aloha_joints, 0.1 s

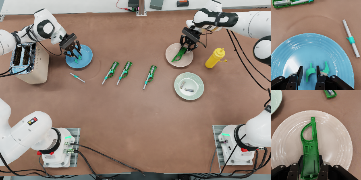R joints -4 52 21 -84 9 117 -129, 605 -292 29, -35 36 -87, 71 70 0, 37. L joints 44 60 -50 -94 24 114 119, 583 466 30, -33 -38 -86, -75 66 0, 34. Camera -40 44 1050, 33 1 -95, -2 -100 -2
[0.772, 1.045, -0.873, -1.638, 0.413, 1.992, 2.083, 0.38, -0.068, 0.912, 0.369, -1.460, 0.150, 2.049, -2.244, 0.42]

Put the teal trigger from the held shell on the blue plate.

[0.778, 1.026, -0.886, -1.652, 0.403, 1.986, 2.073, 0.38, -0.069, 0.912, 0.370, -1.460, 0.150, 2.049, -2.244, 0.58]
